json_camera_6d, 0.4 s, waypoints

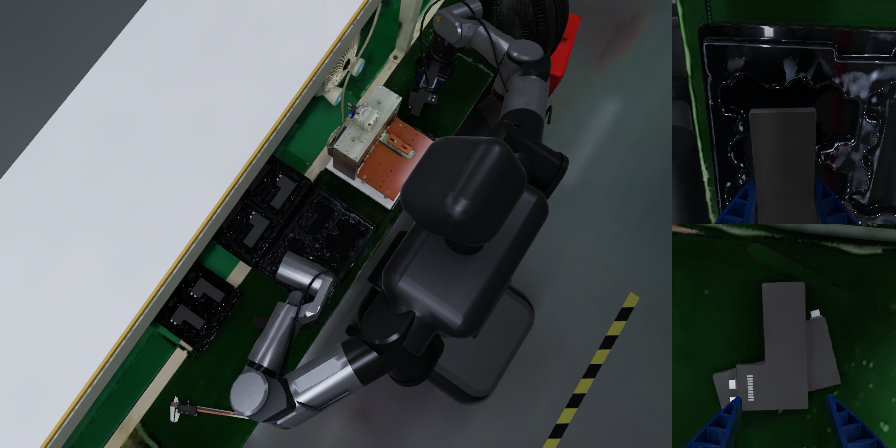R 296 -450 1379, -10 40 91, -93 -36 6, 50. L -59 152 1188, 0 17 99, -84 -53 9, 31. Camera 1341, 0 -17 -99
{"right": {"position": [0.296, -0.450, 1.379], "rotation": [-0.356, 0.844, -0.402, -0.930, -0.364, 0.060], "gripper": 0.050}, "left": {"position": [-0.059, 0.152, 1.188], "rotation": [-0.536, 0.832, -0.143, -0.844, -0.528, 0.091], "gripper": 0.031}}

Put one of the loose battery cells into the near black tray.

{"right": {"position": [0.296, -0.450, 1.379], "rotation": [-0.356, 0.843, -0.402, -0.929, -0.364, 0.060], "gripper": 0.050}, "left": {"position": [-0.049, 0.147, 1.189], "rotation": [-0.598, 0.790, -0.134, -0.801, -0.591, 0.091], "gripper": 0.020}}
